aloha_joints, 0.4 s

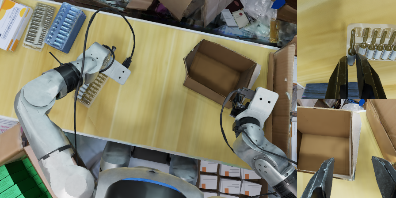R joints -13 -85 28 -42 108 8 -56, 270 -221 159, 70 -13 -70, -19 -98 0, 46. L joints -82 56 -106 10 -7 20 -53, 306 199 41, 7 13 -99, -93 36 -2, 8. Camera 154 24 866, 9 1 -100, 18 -98 0
[-1.430, 0.980, -1.846, 0.176, -0.127, 0.346, -0.930, 0.10, -0.219, -1.491, 0.488, -0.731, 1.885, 0.147, -0.980, 0.56]

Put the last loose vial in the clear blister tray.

[-1.423, 0.993, -1.855, 0.172, -0.083, 0.333, -0.945, 0.02, -0.219, -1.491, 0.488, -0.731, 1.885, 0.147, -0.980, 0.56]
